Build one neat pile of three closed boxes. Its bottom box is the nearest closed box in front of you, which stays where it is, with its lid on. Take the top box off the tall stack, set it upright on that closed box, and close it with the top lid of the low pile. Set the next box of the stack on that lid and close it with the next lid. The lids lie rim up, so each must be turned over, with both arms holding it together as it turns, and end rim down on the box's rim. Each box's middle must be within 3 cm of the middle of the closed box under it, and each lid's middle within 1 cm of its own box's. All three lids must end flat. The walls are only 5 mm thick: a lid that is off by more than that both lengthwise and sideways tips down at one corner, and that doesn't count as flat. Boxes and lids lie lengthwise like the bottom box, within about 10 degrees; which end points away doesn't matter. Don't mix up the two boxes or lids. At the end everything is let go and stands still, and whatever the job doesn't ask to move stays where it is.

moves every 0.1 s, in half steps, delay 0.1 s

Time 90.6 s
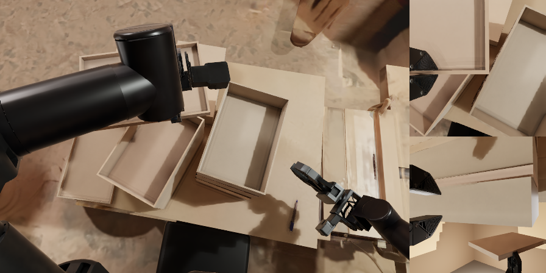C573 R578712287425499567502400500031e629640204 L482661311500600500515500401006e431570257

R482470527497510518500e500502498
R478460531496514522500e500502498
R475454536492516528500e500502496
R473446538492518532500e500502496
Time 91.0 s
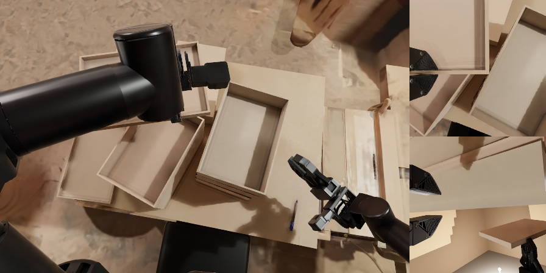C573 R574705294432491573515401502031e629640203 L482661311500600500515500401006e431570257

R477442541490520535500e500502494
R475444538485520539500e500502494
R477440539485518543500e500502494
R477440537483516545500e500502494
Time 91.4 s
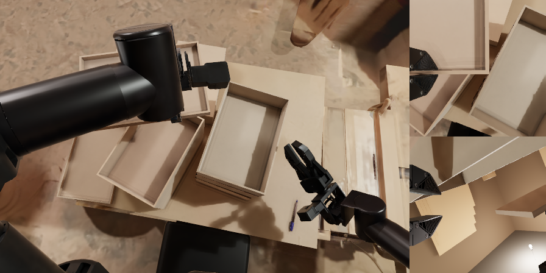C573 R570694303448482583541409507031e629640203 L482661311500600500515500401006e431570257

R478444535479516547500e500500494
R476448528477514547500e503500492
R472452522475510548500e503500492
R473456516475508548500e503500492
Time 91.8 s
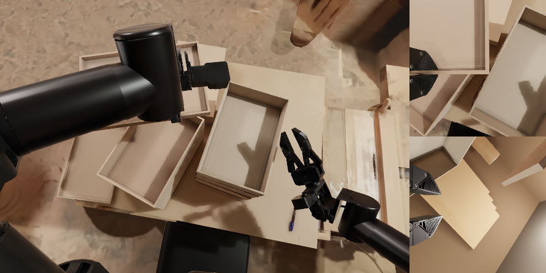C573 R566683310464482591570430514031e629641202 L482661311500600500515500401006e431570257

R467460510475506548500e503500492
R466466506473502548500e503500492
R460470501473500546500e503500492
R460470497473498542500e503500492
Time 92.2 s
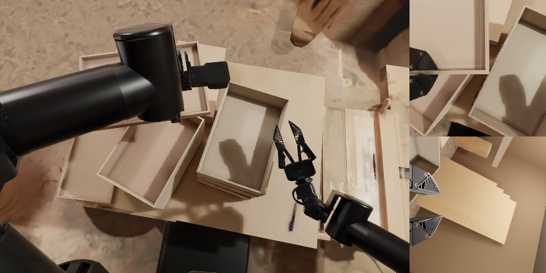C573 R559676313473490596590462521031e629641201 L482661311500600500515500401006e431570257

R457472491475496540500e503500492
R461474487477496537500e502500494
R459480485480494533500e500500494
R461482483482494529500e500500494
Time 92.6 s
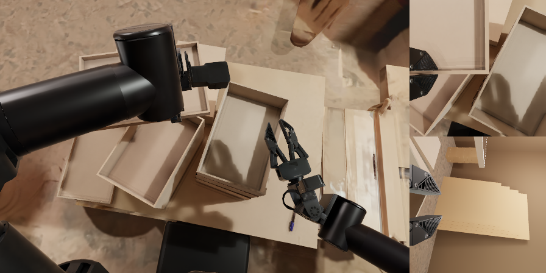C573 R551671312472500596596494528031e629641200 L482661311500600500515500401006e431570257

R467484484484494525500e500500496
R473486486487494521500e502498496
R481488491491496515500e502498496
R488492493495498508500e500500496
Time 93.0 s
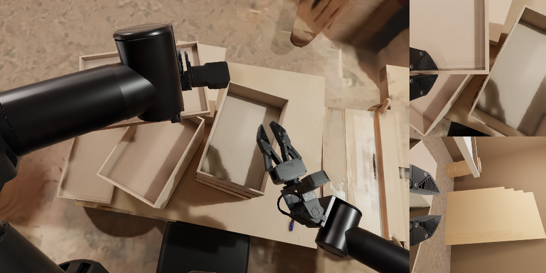C573 R544668309468505595594513531031e629641200 L482661311500600500515500401006e431570257

R496498496e500500496
hold
hold
hold
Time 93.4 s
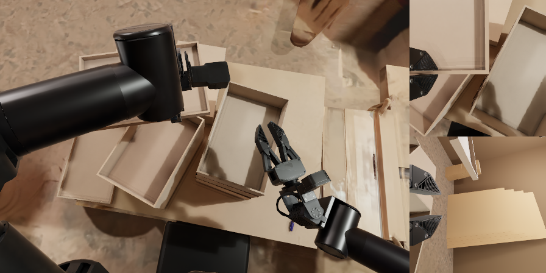C573 R543667308467505594594515532031e629641200 L482661311500600500515500401006e431570257

hold
R496502500498498502500e500502500
R480504501493496510500e495512508
R458508503487494521500e489524517
R430510501480490533500e480540527
R414508498475488542500e472552528
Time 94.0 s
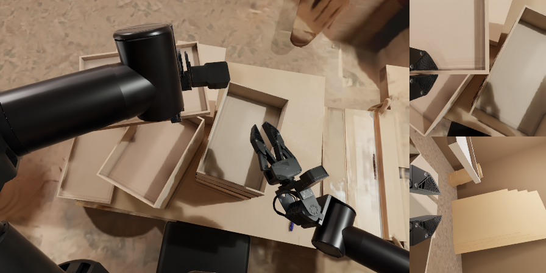C573 R538669309464509593590528533031e628644201 L482661311500600500515500401006e431570257

R402504495472486550500e466562526
R396498491468486556500e458570523
R399490489466488562500e453574517
R403478489468488564500e447576508
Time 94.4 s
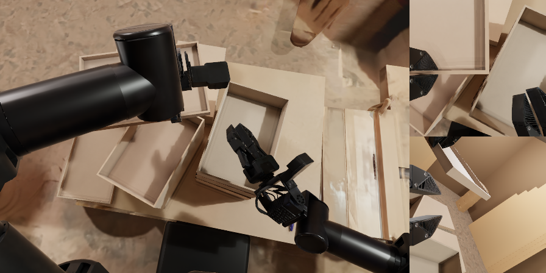C573 R519670308451513586570565530031e621656206 L482661311500600500515500401006e431570257

R414472490467490566500e444576500
R430466493467492566500e444572492
R446464496470494562500e445564486
R464464500474496556500e449556482
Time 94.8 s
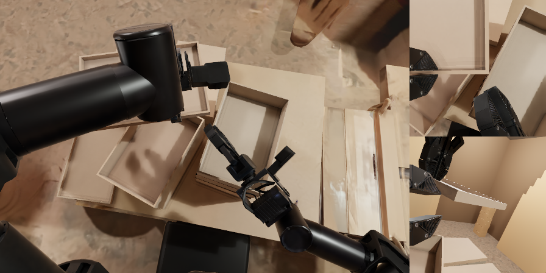C573 R503665306440508580531594514031e611670206 L482661311500600500515500401006e431570257

R476468502479498547500e455546483
R486476503484500535500e465534486
R494484502490500521500e479520490
R498494502497500508500e490508495
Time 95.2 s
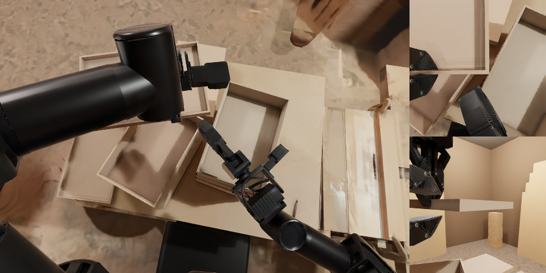C573 R498660306437501578502600501031e603678203 L482661311500600500515500401006e431570257

R500498500
hold
hold
hold
R495500510500502500513
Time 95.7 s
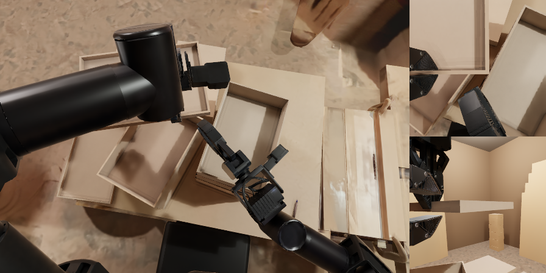C573 R498659306437500578500600500031e602679203 L482661311500600500515500401006e431570257

R491502515500504500513
R491502513500502500510
R491502511
R491502513
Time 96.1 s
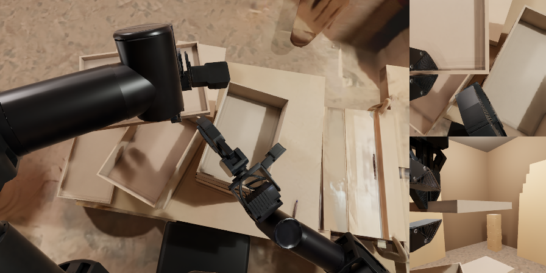C573 R497659309439500579500600500043e600680204 L482661311500600500515500401006e431570257

R491502511
R489502511500502500500
R489502511
R489502509
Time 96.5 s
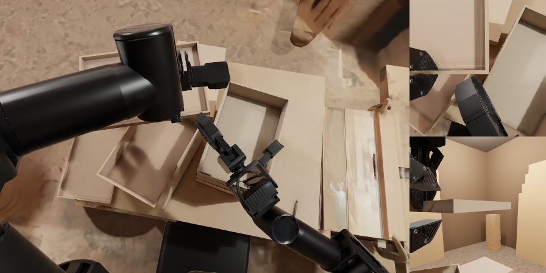C573 R496659311439500579500600501043e598681206 L482661311500600500515500401006e431570257

R493502510
R491502507
R492502505
R492502505
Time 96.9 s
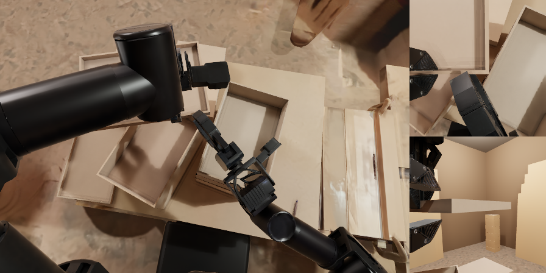C573 R495659313440499580500600501043e596681208 L482661311500600500515500401006e431570257

R491500507
R491500507
R494500506
R494502504
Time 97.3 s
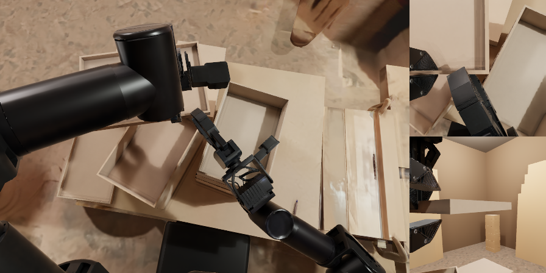C573 R494659314440499580500600501043e595681209 L482661311500600500515500401006e431570257

R492502505
R492502505
R492502505
R492502505
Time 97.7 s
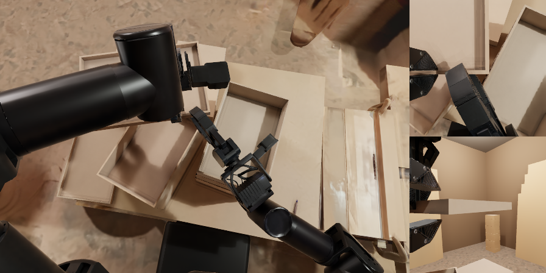C573 R493659315440499580500600501043e594681210 L482661311500600500515500401006e431570257

R492502505
R494502504500500500460
R496502500500500500460
R498502500500498498466
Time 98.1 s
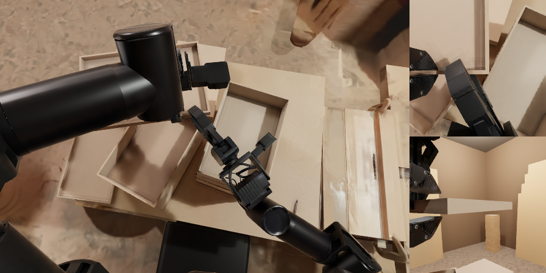C573 R492660316440500580500600500021e593681211 L481661311500600500515500401006e431570257

R498498500500498500481
R498498500500500500481
R500498500500500500481
hold
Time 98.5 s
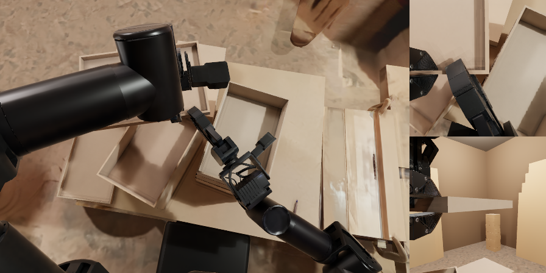C573 R492660316439500579500600500021e593681211 L481661311500600500515500401006e431570257

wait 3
R494486504508500495490 L496490506506500496495
R489474509515500491490 L491478511513500491495
R479452517525500486490 L483462519523500484495
R473438520531500480490 L476450522531500480495
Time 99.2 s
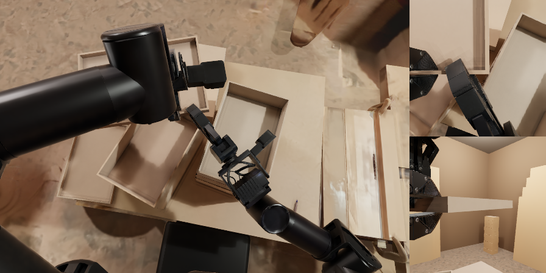C573 R491657318440497580505600507021e593680214 L480658313504600507514506401006e426570255

R469432520533500480490 L474444524534500478495
R471432520535498480490 L474446524534500476495
R471434518536498478490 L476448522534500476495
R471434516536500478490 L478446523536500476495
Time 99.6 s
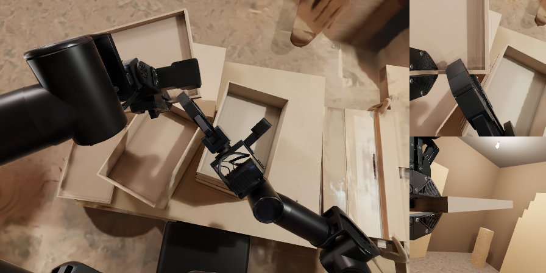C573 R485645322438488578520593530021e591676223 L476649318519594529517526405006e407573246

R471436514535500480490 L479446521536500478495
R471438512533498480490 L479450519534500476495
R471440510534498478490 L481450519534500476495
R473440508534500478490 L481450519534500476495
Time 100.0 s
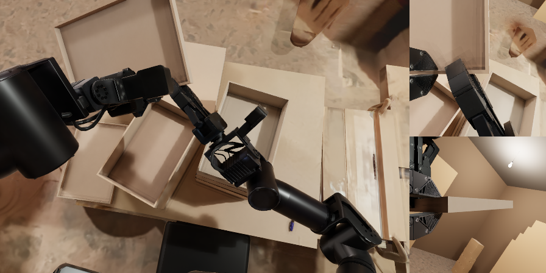C573 R481633325436480574533579551021e590670231 L471639322532580550522545414006e391584237

R474440506535500480490 L483452517534500476495
R472444504535498480490 L481454515534500476495
R472446502533498480490 L483456515534500476495
R474446502534500478490 L485454515534500476495
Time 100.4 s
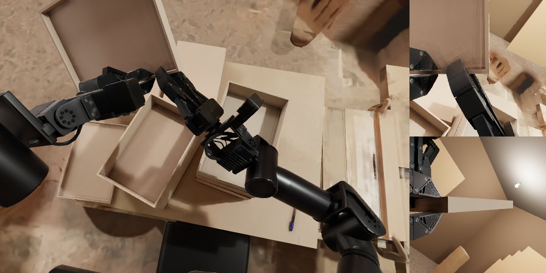C573 R476622327432473568544559567021e589663238 L468630326543560567530561426006e380601230

R474448500536500478490 L485456513534500476495
R472450498536498478490 L485458511534500476495
R472454496534498478490 L485462509532500476495
R474456494534498478490 L485462509532500476495
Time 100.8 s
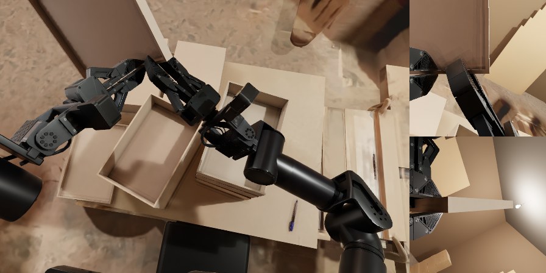C573 R472612328428468561552534579021e588656243 L465621329551535579540571442006e375623224

R474460492534498478490 L487466507532500476495
R474462492534498478490 L487468507532500476495
R474464492534498478490 L487470507532500476495
R475466490532498478490 L487470507532500476495
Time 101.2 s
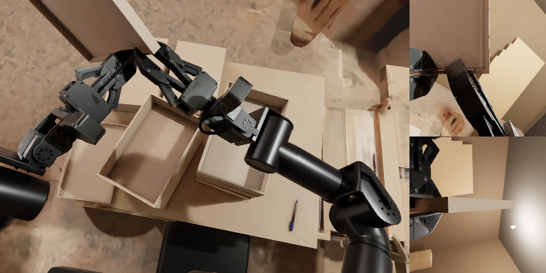C573 R468603327423465553555506583021e588648248 L463613330555507584551576460006e376641218

R475470490532498478490 L490472505532500476495
R477472488534498478490 L490472505532500476495
R477474488534498478490e499450514 L492474503530500478495
R479474487532500478490e499448514 L492474503530500478495
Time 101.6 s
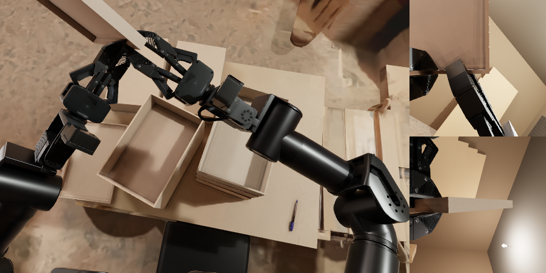C573 R465597326418466545554478581021e587640251 L461606331553478582564574479006e379651214

R481474485534500476490 L494470504532500478495
R483476485534498476490 L496472504532500478495
R483478485534498476490 L496474504531500480495
R485478485534498478490 L496472502533500480495
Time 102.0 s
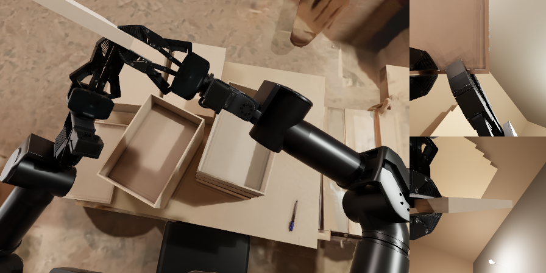C573 R462592324412470538548451573021e587631253 L459600331547451573575566495006e382655217

R487478485534498478490 L498470502533500480495
R487480485534500478490 L500470502532500478495
R489478483534500478490 L500468500534500478495
R489480483534498478490 L500470500534500478495
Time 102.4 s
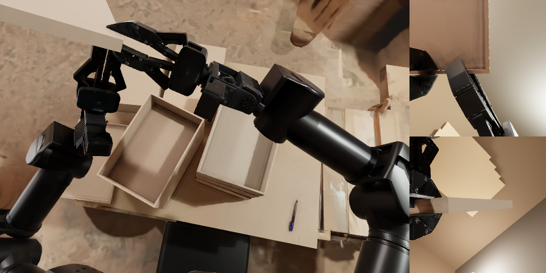C573 R460588322408476532539429558021e587623253 L459594330538429559584553509006e388662226

R491482483534498478490 L502470498534500478495
R493482483533498480490 L502470498532500478495
R495486484531500482490 L504472498529500480495
R495488486527500484490 L504476498527500482495
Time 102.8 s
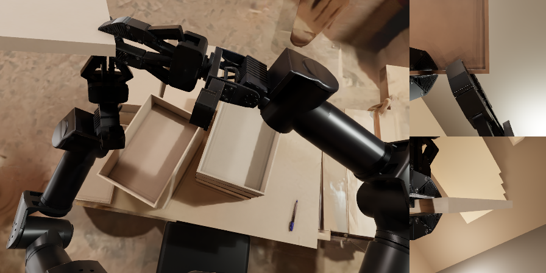C573 R459585319405484527526412540021e586616254 L458589329526412540591536520006e401671237

R497492488521498485490 L504482498521500485495
R499492488519498487490 L506484500519500487495
R497494488521498487490 L504484498519500489495
R497494488519498489490 L506484498517500489495
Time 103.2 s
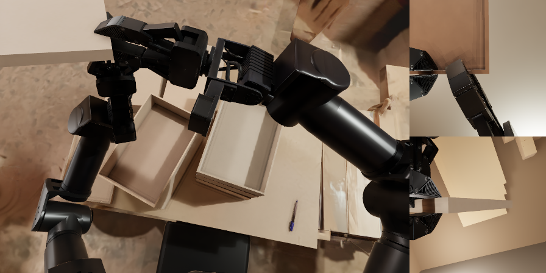C573 R459583317404490525517405525021e586611253 L459586328516405525594523524006e411673246

R499496488515500491490 L504488498515500491495
R499496490515500491490 L504490498513500491495
R499496490513498491490 L506490500513500493495
R501498490513498493490 L506490500511500493495
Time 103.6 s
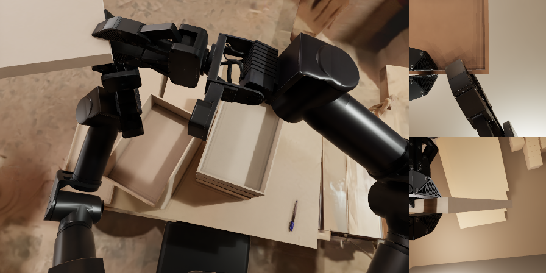C573 R459583316403495524509401514021e587608253 L459584326509401514596512526006e419671252

R499498490513498493490 L506490500510500495495
R499498490511498493490e500480496 L506492500510500495495
R499498490511498493490 L504492500508500495495
R499498490511498493490 L506492498508500495495
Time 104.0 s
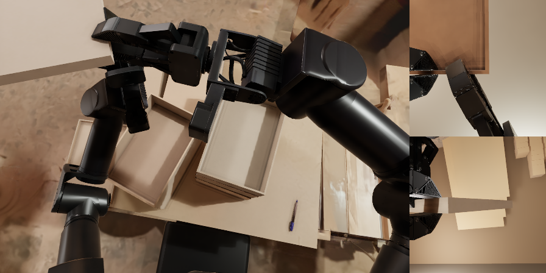C573 R459582315403497524504400507021e587605252 L459582326504400506596506527006e424669257

R501500490511498493490 L506492498509500493495
R501500490511498493490 L506492500509500493495
R501500492508498495490 L506494500506500496495
R499494492 L504490502504500500539
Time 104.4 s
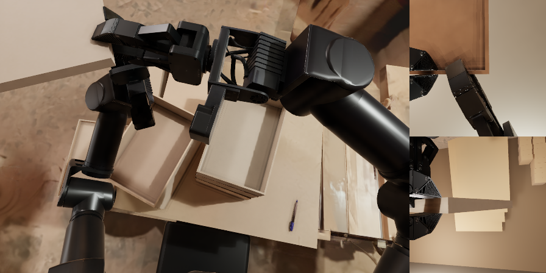C573 R460582315403500524500400501021e587603251 L459581325500400501596500527006e427668260

R498492494 L504488502500500500539
R498492496 L502492502500500500532
R500494500 L500496498500500500514
R502496502
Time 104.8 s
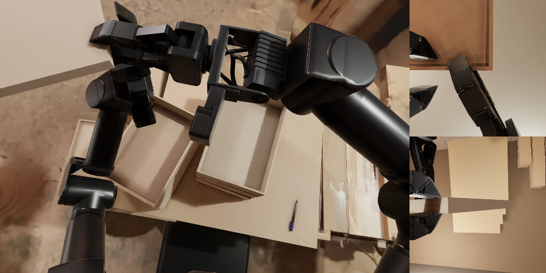C573 R459581313403501523499400500021e586602251 L460580325500400500596500527041e428667261

R502494502
R500494502
R500496502
R500496500
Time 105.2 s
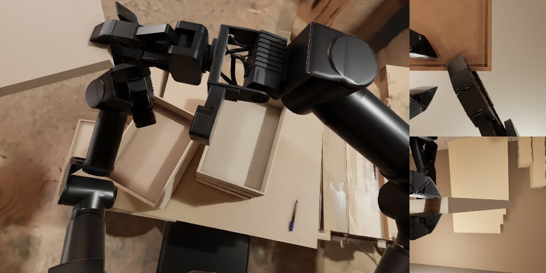C573 R459581314403501523499400500021e586602251 L460580325500400500596500527043e427667261

R500496500
R500482500
R500466498
R500448498
R500440498
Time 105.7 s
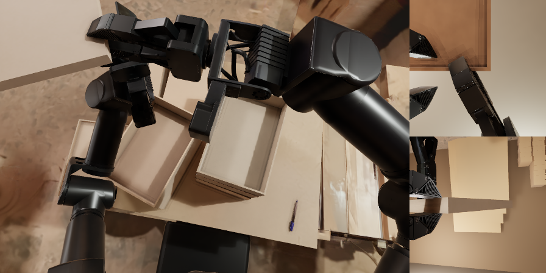C573 R459578314403501523499400500021e586601251 L460580325500400500596500527043e427667261

R500460498
R500484498
hold
hold
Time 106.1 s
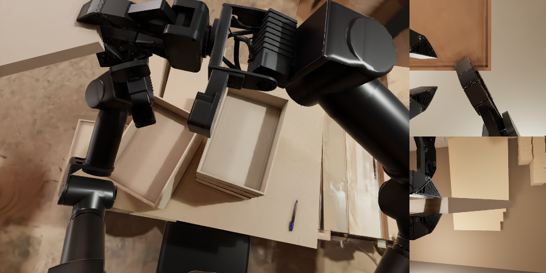C573 R459571314403501523499400499021e585598251 L460580325500400500596500527043e427667261

hold
R512500503500502502490e510506499
R547498515499504508490e532522494
R596496529499508516490e563546486
R643500542498514522490e588566472
R675512542498518524490e603578455
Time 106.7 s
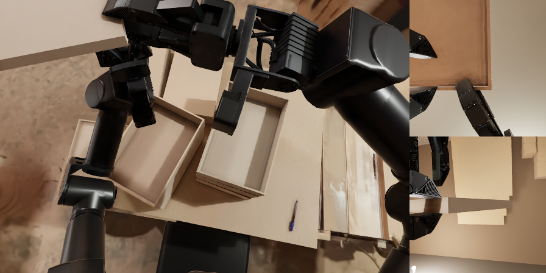C573 R472571317404494526506400499021e592604249 L460580325500400500596500527043e427667261

R694526536500522522490e609584437
R697540524503526516490e606582421
R688548509503526512490e597574408
R667550494504524506490e581558405
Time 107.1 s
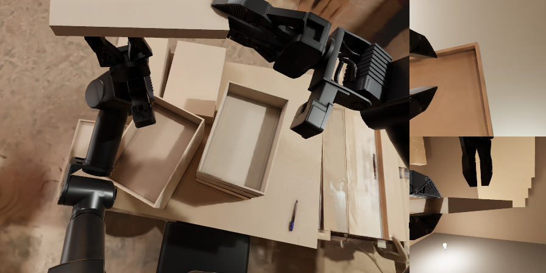C573 R514577323412480543519402494021e614620234 L460580325500400500596500527043e427667261

R635550485502520502490e564542410
R597542483502516498490e545528427
R555528486502510498490e525516454
R521510491e511506479
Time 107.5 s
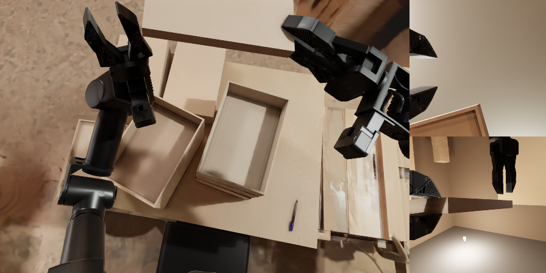C573 R534584322417480552518402490021e624626221 L460580325500400500596500527043e427667261

R502502494
R498500496
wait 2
R502514502498502498490e502500496
R509558517496508496490e507504486
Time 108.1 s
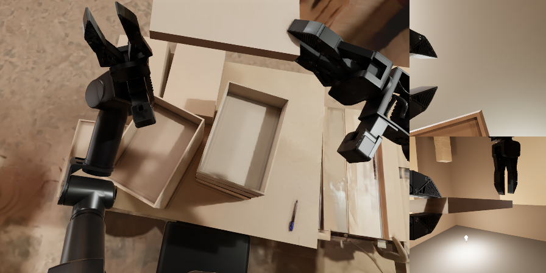C573 R535585321418479553518402490021e625627219 L460580325500400500596500527043e427667261

R520616531492514493490e512512473
R532678536487518491490e517516461
R545722523485522487490e520518447
R554752496483522485490e523518433
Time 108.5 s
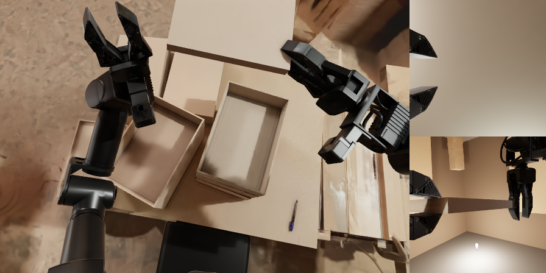C573 R540610326423485562512401492021e627629213 L460580325500400500596500527043e427667261

R559762458485520485490e523516425
R558756418487516487490e520512419
R552738381489512491490e518508417
R542706355490506493490e514502419
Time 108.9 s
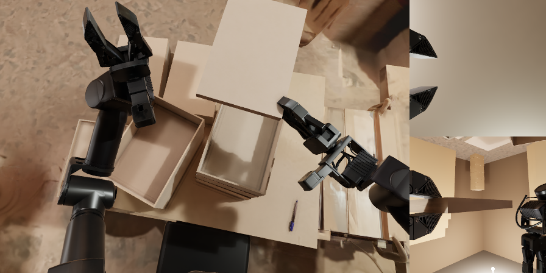C573 R552658317432496573502400497021e632632199 L460580325500400500596500527043e427667261

R529666342490504497490e509496422
R519624345494502502490e505492428
R510586358e502490440
R504556388496500504490e501490456
